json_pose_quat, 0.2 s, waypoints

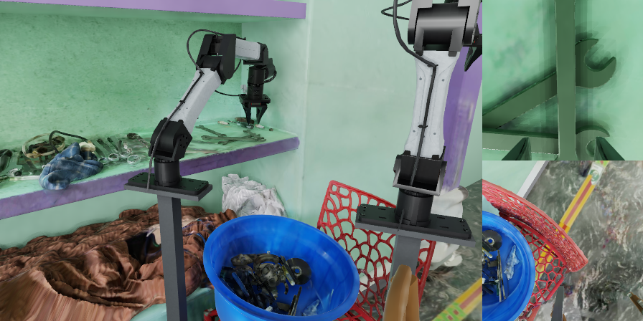R 274 -328 296, 45 1 -89, -2 -100 -2, 98. L 505 222 70, 14 11 -98, 56 -83 -1, 34. Camera -714 -176 343, 89 32 -32, 34 -94 0
{"right": {"position": [0.274, -0.328, 0.296], "rotation": [0.009, -0.973, 0.013, -0.232], "gripper": 0.098}, "left": {"position": [0.505, 0.222, 0.070], "rotation": [0.030, -0.952, -0.292, -0.083], "gripper": 0.034}}

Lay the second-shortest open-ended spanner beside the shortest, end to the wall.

{"left": {"position": [0.506, 0.215, 0.070], "rotation": [0.025, -0.953, -0.288, -0.092]}}
